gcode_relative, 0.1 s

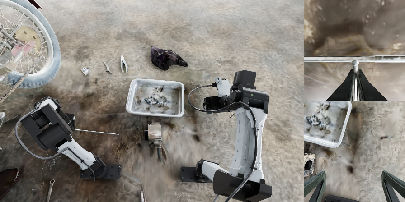R 259 -274 284, 44 12 -89, 20 -98 -4, 87. L 218 461 33, -8 -5 -100, 99 -11 -8, 7. Camera -86 -16 884, 51 2 -86, 3 -100 -1

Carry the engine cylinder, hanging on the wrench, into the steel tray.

T1 G91 G1 X-1.1 Y3.6 Z-4.9 A0.3 B-0.2 C2.4 S80.2
T2 G91 G1 X-1.1 Y-8.2 Z0.4 A0.4 B0.3 C0.8 S0.0
